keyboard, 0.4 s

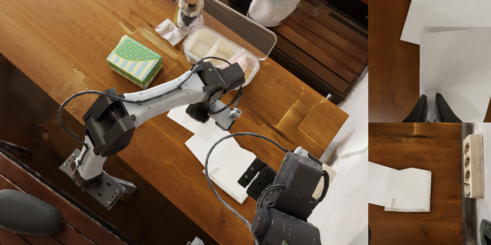R 200 663 36, 26 90 34, 80 -1 -60, 98. L 57 877 262, 1 100 -2, -54 -1 -84, 9. Camera 972, 0 97 25, 100 0 0

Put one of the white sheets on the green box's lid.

L> a39 r34 w33 i1 q1 x9
